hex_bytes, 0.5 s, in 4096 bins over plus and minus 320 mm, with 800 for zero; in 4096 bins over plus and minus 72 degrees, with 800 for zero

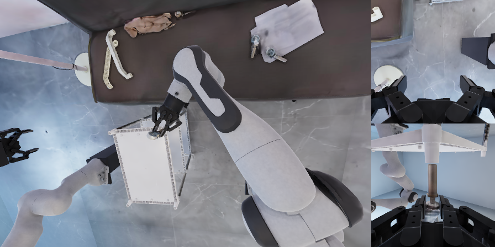R -191 485 -155, -49 -8 -87, 87 -1 -49, 21. L -823 466 -225, 0 100 1, 2 1 -100, 85. Camera 882, -16 96 -23, 99 17 0

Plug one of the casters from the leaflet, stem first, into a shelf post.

8417FE800800800800FFF800800800800800800003
